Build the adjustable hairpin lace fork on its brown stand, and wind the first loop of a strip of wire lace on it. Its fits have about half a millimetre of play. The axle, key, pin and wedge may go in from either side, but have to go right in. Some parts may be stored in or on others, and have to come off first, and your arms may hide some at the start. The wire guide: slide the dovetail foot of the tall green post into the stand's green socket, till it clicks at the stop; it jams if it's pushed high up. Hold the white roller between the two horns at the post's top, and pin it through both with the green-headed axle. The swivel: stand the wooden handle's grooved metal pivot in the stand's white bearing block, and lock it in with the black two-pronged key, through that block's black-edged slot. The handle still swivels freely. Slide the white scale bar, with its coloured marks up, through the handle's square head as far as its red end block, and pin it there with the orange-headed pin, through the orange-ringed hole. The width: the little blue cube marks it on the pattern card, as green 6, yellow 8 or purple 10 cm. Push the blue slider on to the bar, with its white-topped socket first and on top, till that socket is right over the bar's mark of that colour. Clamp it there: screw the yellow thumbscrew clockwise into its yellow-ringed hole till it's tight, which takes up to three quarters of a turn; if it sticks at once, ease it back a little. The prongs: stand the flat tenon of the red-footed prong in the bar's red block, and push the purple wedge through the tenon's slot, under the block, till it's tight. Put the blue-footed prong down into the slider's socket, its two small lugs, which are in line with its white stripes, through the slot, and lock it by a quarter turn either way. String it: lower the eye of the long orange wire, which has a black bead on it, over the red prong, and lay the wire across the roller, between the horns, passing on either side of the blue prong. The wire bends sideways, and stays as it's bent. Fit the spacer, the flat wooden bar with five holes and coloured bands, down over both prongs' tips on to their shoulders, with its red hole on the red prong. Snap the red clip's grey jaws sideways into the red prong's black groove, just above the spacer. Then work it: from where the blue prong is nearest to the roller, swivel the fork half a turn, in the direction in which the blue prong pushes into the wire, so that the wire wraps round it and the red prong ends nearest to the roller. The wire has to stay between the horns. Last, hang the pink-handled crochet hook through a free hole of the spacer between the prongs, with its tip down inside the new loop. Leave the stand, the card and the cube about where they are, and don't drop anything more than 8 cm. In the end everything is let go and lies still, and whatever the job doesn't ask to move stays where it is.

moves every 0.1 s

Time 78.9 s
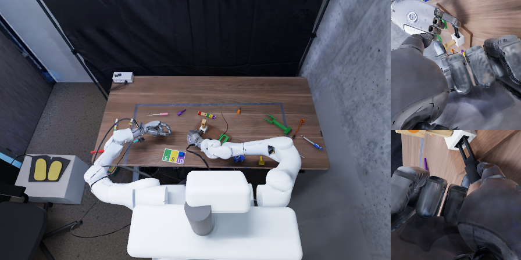C561 R497821412532572562586506449017e598738354 L457792408583534455524551583003e393733320

R492501474499494500490 L498485538502502508493
R496502476499495500490 L506486540502502507500
R496501476500494500490 L511492539501502508500
R495502475499494500490 L516493538501502508500
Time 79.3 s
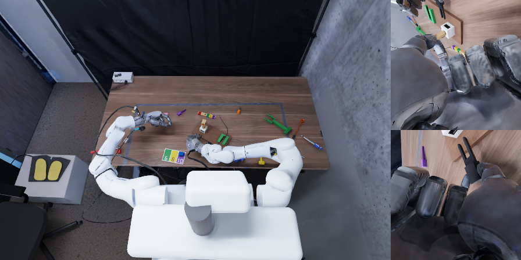C561 R496820405529571564588506454017e600738353 L457790420577543453521553582000e396732329

R496502483499496500490 L520494535501502508500
R497501492 L523496534501503508500
R498502495 L524498532501503508500
R498502495 L528499530501503508500
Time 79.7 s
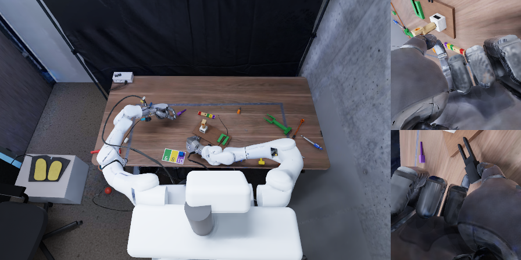C561 R496821402527572564590506456017e600738353 L466792434569553450516556581000e404731341

R498502495 L530501528501503508500
R498501497 L530502526501503507500
L532504524500502508500
L534506522500502509500
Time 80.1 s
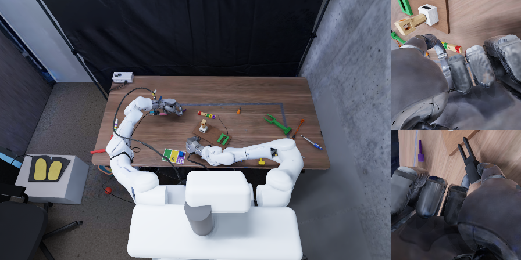C561 R495821401526572564590506457017e600738353 L474795442562559448511558581000e412730350

L534505520501503508500
L534506517501503508500
L535509515500503509500
L536509513500503508500
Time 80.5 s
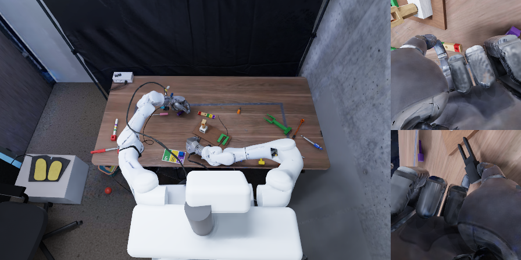C561 R495821401526572564590506457017e600738353 L488800448550567446506560580000e425728359

L537510510500503508500
L537512508500503508500
L536512506500503508500
L536513503500503509500
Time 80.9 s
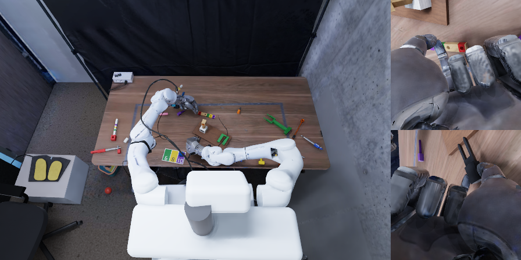C561 R495821401526572564590506457017e600738353 L500806451540572444501561579000e439726365

L537515500500503509500
L536514498500503508500
L534515494500503508500
L531515492500503508500
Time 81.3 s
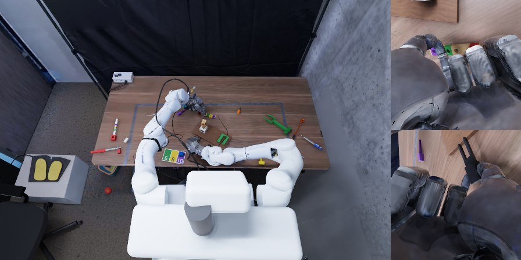C561 R495821401526572564590506457017e600738353 L512813449529576442496561579000e453725367

L527514491500502507500
L521511493500502506500e522501498
L513510493500502504500
L511509492e504505498
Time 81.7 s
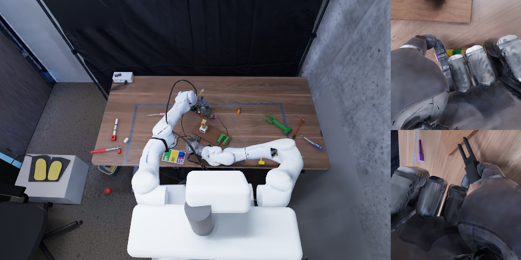C561 R495821401526572564590506457017e600738353 L518817447522578442494561579000e462725367

L507510493500500501500e498506498
L503509495
L501508495500501502500
L499509496
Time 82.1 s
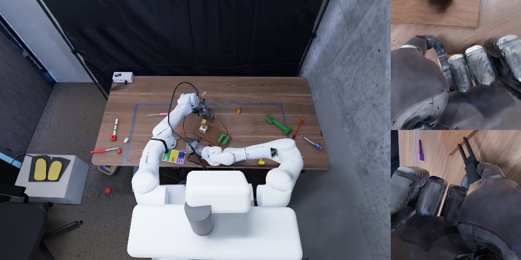C561 R495821401526572564590506457017e600738353 L520821445521579442493561579000e461727366

L501508496
L503507496500501501500
L502505497
L502502498
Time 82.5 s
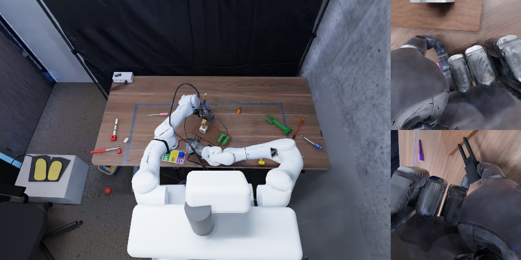C561 R495821401526572564590506457017e600738353 L520823444520579441493561579000e463727366

hold
hold
L497502501
L497502501
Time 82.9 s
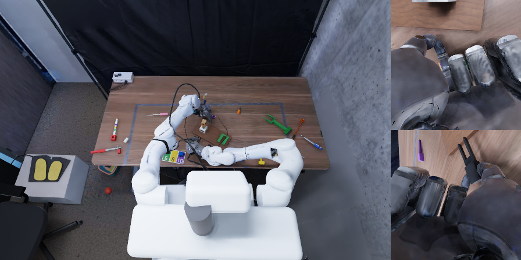C561 R495821401526572564590506457017e600738353 L521823444520579441493561579000e463728366

hold
hold
hold
L501502498
L499504496
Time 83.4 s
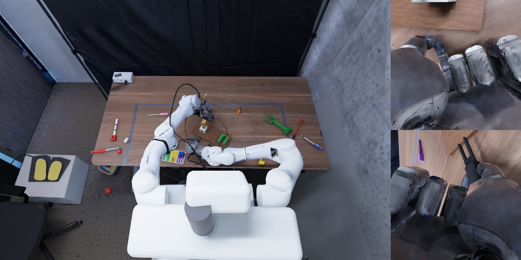C561 R495821401526572564590506457017e600738353 L521823443519579442493560579000e463728365

L497504497
L494506498
L495506497
L496505497
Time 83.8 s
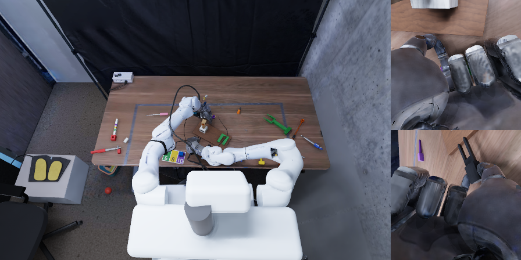C561 R495821401526572564590506457017e600738353 L521825442519579441494561579000e459729365

L494503497
L492501496
L492501495
L491501495
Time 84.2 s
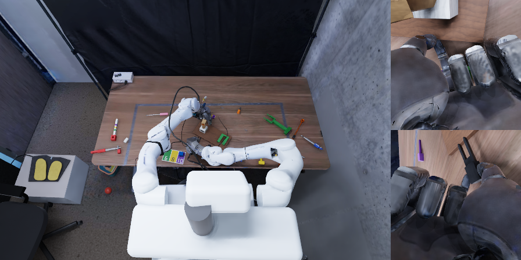C561 R495821401526572564590506457017e600738353 L520825440519579442494560580000e454731365

L491501495
L491501494
L491502494
L491502493
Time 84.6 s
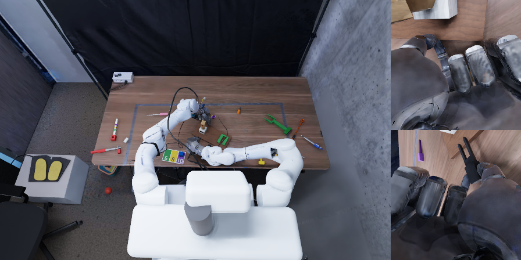C561 R495821401526572564590506457017e600738353 L518825438519579442494560580000e448732364

L491503493
L491503492
L490503492
L490504492
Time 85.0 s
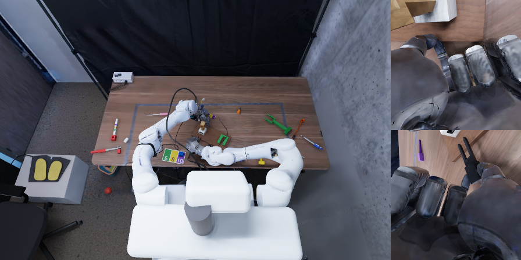C561 R495821401526572564590506457017e600738353 L517824436520579442494560580000e444733363

L492504494
L494504496
L495505497
L495505497
L495505497
L495504497
L495504497
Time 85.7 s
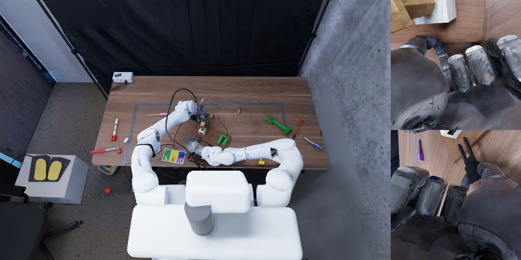C561 R495821401526572564590506457017e600738353 L516824435520579442494560580000e442733363

L495504498
L496504498
L496504498
R499500503500502500490 L496504498
R499500507499504500490 L496504498
R498499510499504501490 L496504498
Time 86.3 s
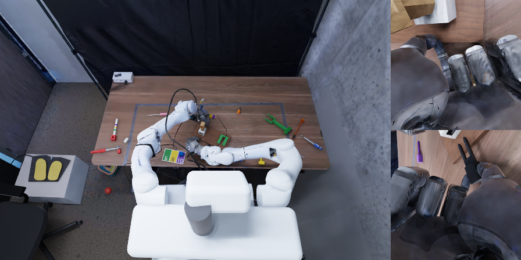C561 R495822402528573563589505454017e599739353 L516824435520579442494560580000e442733363

R498498511500504501490 L496504498
R499499507 L496504498
R501500506 L496504498
R504500507 L496504498
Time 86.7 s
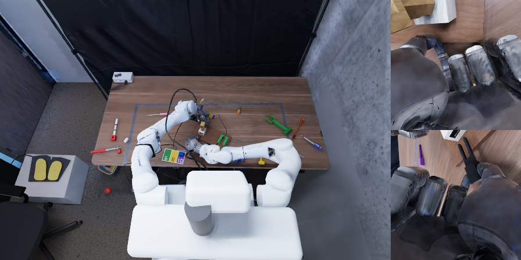C561 R494822404529573562588506452017e598739353 L516824435520579442494560580000e442733363

R504499509 L496504498
R505499510 L496504498
R504498508 L496504498
R503498505 L496504498
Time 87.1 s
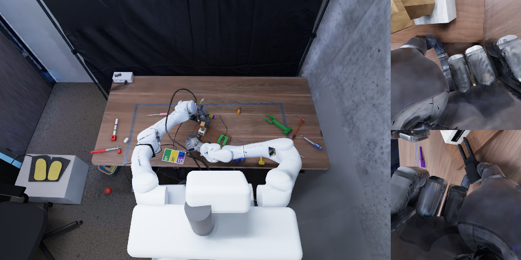C561 R495822406529573562588506452017e598739353 L516824435520579442494560580000e442733363

R502498503 L496504498
R502498503 L496504498
R502498503 L496504498
R500499502 L496504498
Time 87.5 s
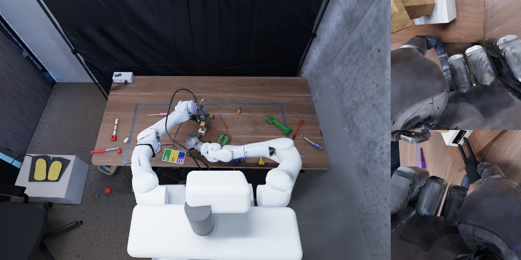C561 R496821407529573562587506452017e599739353 L516824435520579442494560580000e442733363

L496504498
L496504498
L496504498
R501499502501500499490 L496504498
R502499504 L496504498
R502499505 L496504498
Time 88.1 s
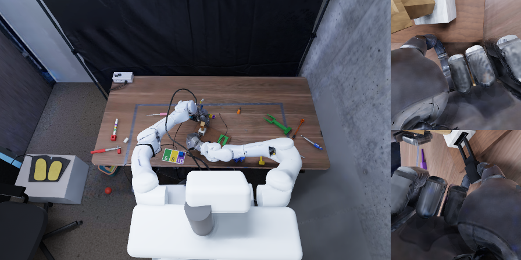C561 R496821408530572562588505452017e599738354 L516824435520579442494560580000e442733363

R503500505 L496504498
R503500506 L496504498
R504500506 L496504498
R504500506 L496504498
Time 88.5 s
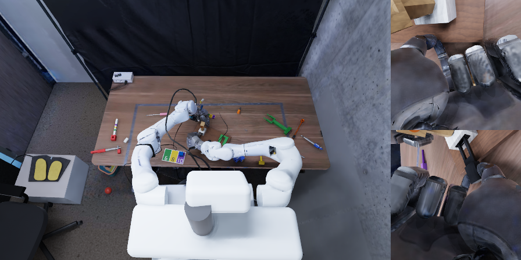C561 R497821409529572562588505452017e599738354 L516824435520579442494560580000e442733363

R504500508 L496504498
R500500500 L496504498
R500500500500500500490 L496504498
L496504498
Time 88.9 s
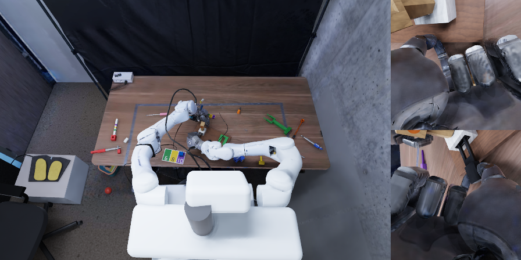C561 R497821409530572562588505452017e599738354 L516824435520579442494560580000e442733363

L496504498
L496504498
L496504498
R501499499 L496504498
R502498499 L496504498
R503498501 L496504498
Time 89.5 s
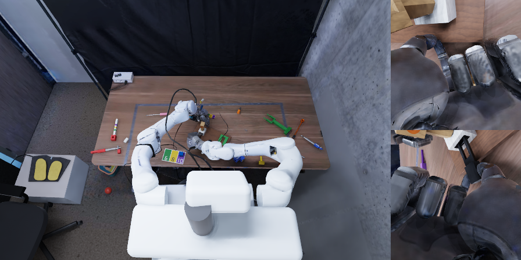C561 R497821409529573562588505453017e599738354 L516824435520579442494560580000e442733363

R502499503 L496504498
R503499504 L496504498
R503499506 L496504498
R503499505 L496504498
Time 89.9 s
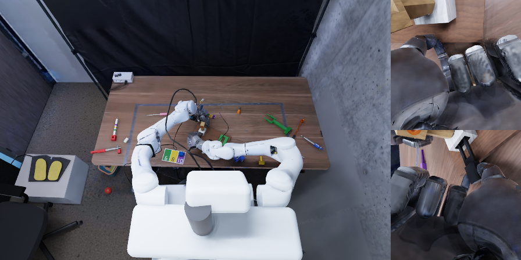C561 R497821409529573562588505453017e600737354 L516824435520579442494560580000e442733363

R503499504 L496504498
R503499503 L496504498
R502499503 L496504498
R502499503 L496504498
R502499502 L496504498
R502499502 L496504498
R502499502 L496504498
R502500503 L496504498
R501500503 L496504498
R502500506 L496504498
R503500507 L496504498
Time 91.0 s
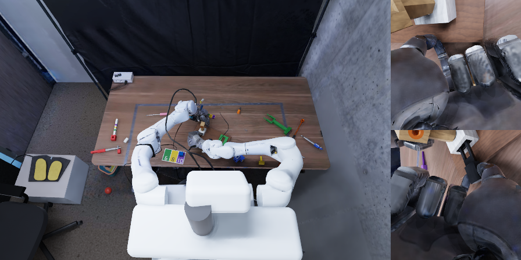C561 R498821411529573562588505453017e600737354 L516824435520579442494560580000e442733363

R503500507 L496504498
R503500506 L496504498
R502500503 L496504498
L496504498
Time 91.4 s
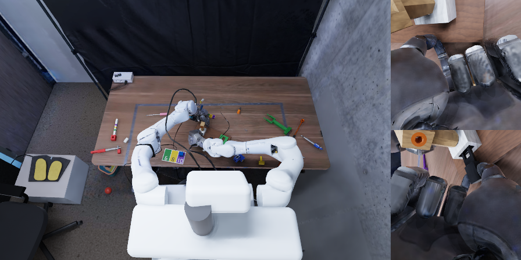C561 R499821413529573562588505453017e600736354 L516824435520579442494560580000e442733363

L496504498
L496504498
L496504498
L496504498
L496504498
L496504498
R500501502 L496504498
R501501504 L496504498
R502501505 L496504498
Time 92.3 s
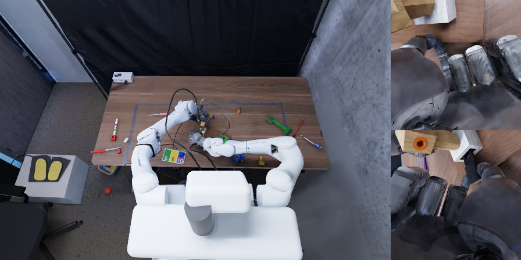C561 R500821414529572562588505452017e600736354 L516824435520579442494560580000e442733363

R502501504 L496504498
R502501504 L496504498
R502501505 L496504498
R502501505 L496504498
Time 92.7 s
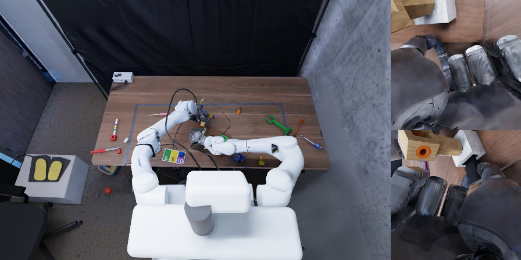C561 R501821416529572562588505453017e601735354 L516824435520579442494560580000e442733363

R502501505 L496504498
R502501504 L496504498
R502501504 L496504498
R501501503 L496504498
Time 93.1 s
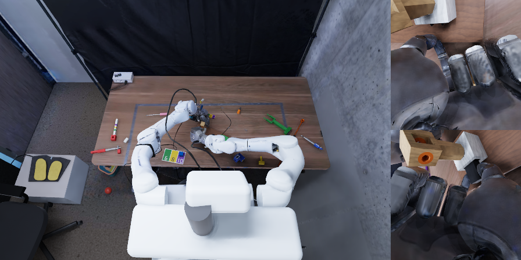C561 R502821418529573562588505453017e601735355 L516824435520579442494560580000e442733363

R500500500 L496504498
L496504498
L496504498
L496504498
R500500500500500500519 L497503500
R500500500500500500519 L498501502
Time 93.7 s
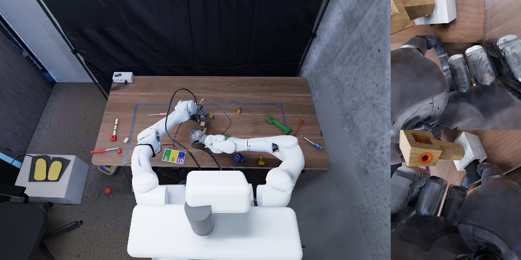C561 R502821418529573562588505453022e601735355 L516824435520579442494560580000e442733363

R495497491500500500514 L495491507499499502500
R489494481 L492480511500498502500
R487493480504499498526 L483475517503495501540
R490494484509498495525 L476474521506492501540
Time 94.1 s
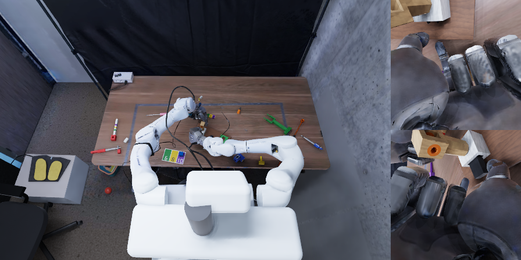C561 R501818416531569565587506452043e601735355 L513820437520579442490561579014e441731364

R492498485508498495513 L473480520506491501533
R495498488508499495500 L470483516506491501512
R496494493509499494500 L468484514506491501505
R496495493508499494500 L468487511505491501500
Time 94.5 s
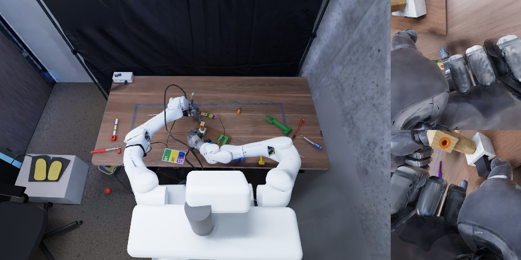C561 R500814414537555575588505453054e597738355 L500814443525584452477554581045e429729361

R497495494509498494500 L466488510505491501500
R498495496510498494500 L465488509506491501500
R499497496508499494500 L466489508505491501500
R499497497508499494500 L466491506505491501500
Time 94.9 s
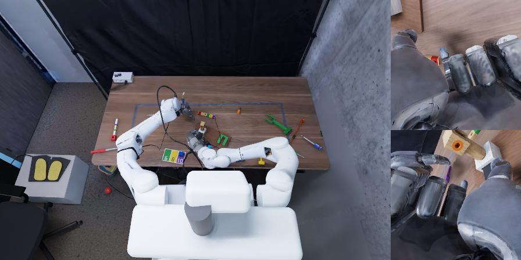C561 R500810415541540582589505454054e593740355 L487811446529587460466548581045e420729356

R499495498509499493500 L465491506506491501500
R500497497508499494500 L466492505505492502500
R500497498509499494500 L465492503505491502500
R501497500510499493500 L465491503506490501500
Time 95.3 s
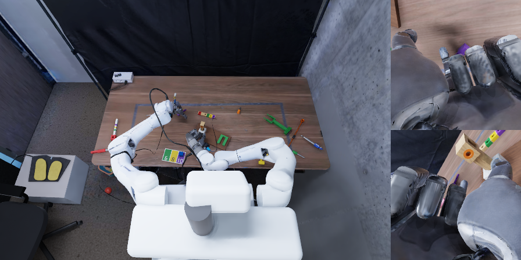C561 R501806416544523587589504454054e590741355 L474809447531590470455542579045e412730351

R500498499509499494500 L466492502505491501500
R501502500509499494500e495514491 L465494501504491501500
R501506502509499493500e494517488 L464493501505491501500
R502509501507500494500 L465493501505492502500
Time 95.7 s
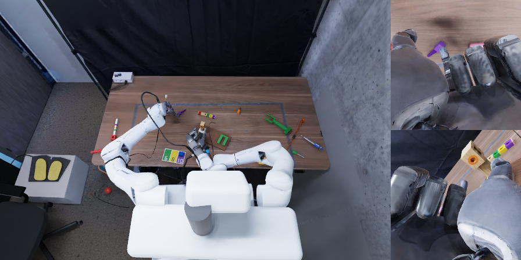C561 R502805418544508589589503455054e588745353 L462807447533592479445537575045e406730345

R501513502505500496500 L465495499505491502500
R501518503503499497500 L465494499506491502500
R502520502502499498500 L466495499505491501500
R500513500e500513488 L465496497505491501500
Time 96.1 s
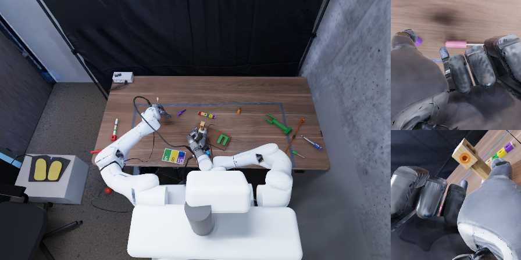C561 R503809421545500589589503455054e586748351 L448806447532594489436530570045e401731338

R498507497e502511489 L464496497505491502500
R499505496 L466497496504491502500
R498503497 L466497496505491501500
R498502497 L465496496506491501500
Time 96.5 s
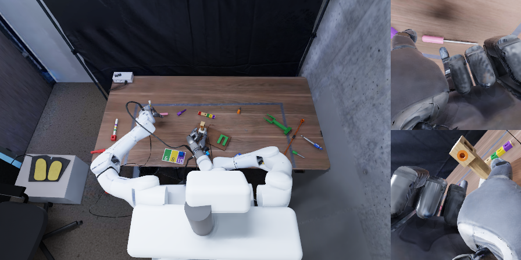C561 R503810421545500589589503455054e586751348 L433805445531595501426524562045e397732331

R498502497 L465498494504491502500
R498502498e503507492 L466499493504491502500
R499502498e503508491 L466497494505491502500
R501502499 L467498493505492502500
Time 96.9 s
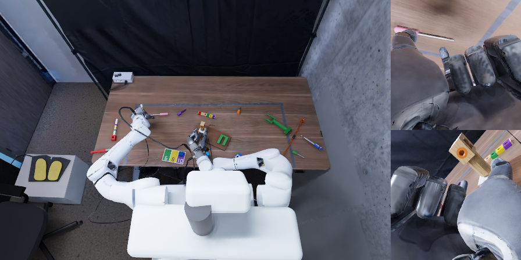C561 R503811420544501590590502456054e587752347 L420804443528596511418518554045e394734324

L467499492504491501500
L465499491505491501500
L467498492505491502500
Re503507492 L467500490504491502500
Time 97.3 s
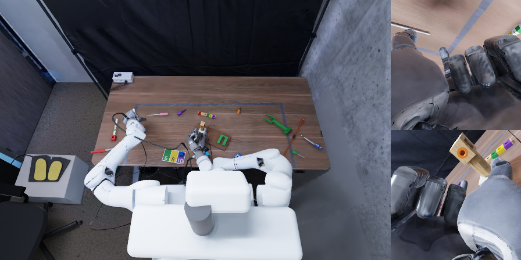C561 R503811420544500590590502456054e587753346 L406804440523595520411513544045e393735317

Re503507491 L468501489505491501500
R501501499 L470501490505492501500
L469503488504491501500e497501485
L468503487504490501500e497501485
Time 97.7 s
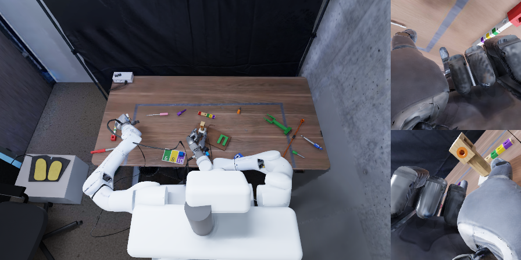C561 R503811420544501590590502456054e588754345 L396805436520594527407510535045e392737311

L467500489505491502500
Re502506492 L467500489505491502500
Re502506492 L468504485505491501500
R501502499 L471505486504492501500
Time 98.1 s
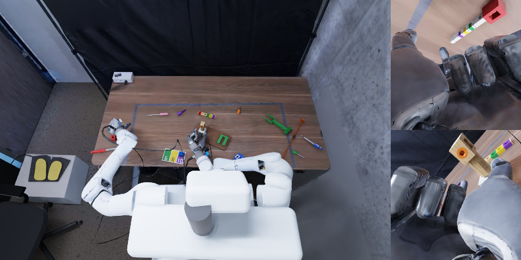C561 R503811420544501590590502456054e588755343 L381805430512592536403504522045e392739304

L471506483504491501500
L470505482505490501500
L472505483505491501500
L475508481504491500500
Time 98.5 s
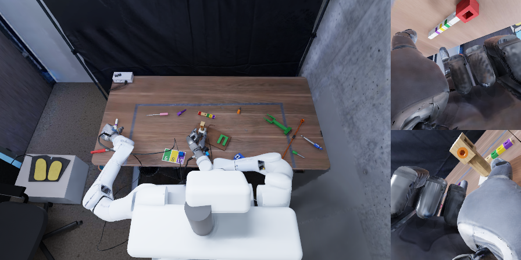C561 R503811420544501590590502456054e588756343 L369806424505590543401501510045e393742298

Re502505493 L477508481505491500500
Re502505493 L480508482504492500500
L485507485503494500500
L490506490503496501500
